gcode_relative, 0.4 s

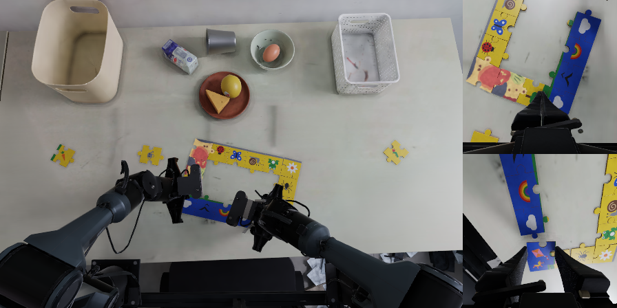R 158 -81 39, 2 1 -100, 93 -38 1, 50. L 229 119 15, 5 -35 -94, -100 -10 -1, 0. Camera 156 7 834, 21 -1 -98, -1 -100 0

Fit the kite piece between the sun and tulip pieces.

T1 G91 G1 X-3.2 Y1.9 Z-5.4 A-0.1 B0.2 C2.6 S48.7
T2 G91 G1 X-0.4 Y-0.4 Z0.0
